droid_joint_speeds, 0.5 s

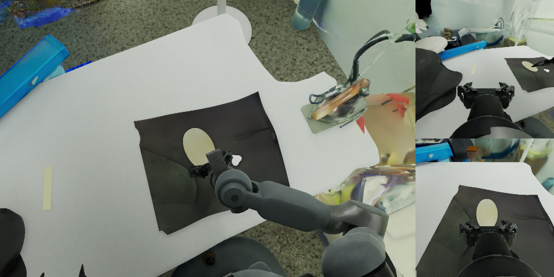R joints -62 59 -11 117 80 -39 72, 425 -139 46, 56 -2 -83, -4 -100 -1, 102. L joints 129 -71 -75 -135 -28 31 32, 295 352 178, 77 -21 -60, -27 -96 -1, 102. Camera 159 -12 1159, 28 -14 -95, -45 -89 0

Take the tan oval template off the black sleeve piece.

[0.12, -0.11, -0.24, -0.20, -0.05, 0.23, -0.20, 0.00, 0.00, 0.00, 0.00, 0.00, 0.00, 0.00, 0.00, 0.00]
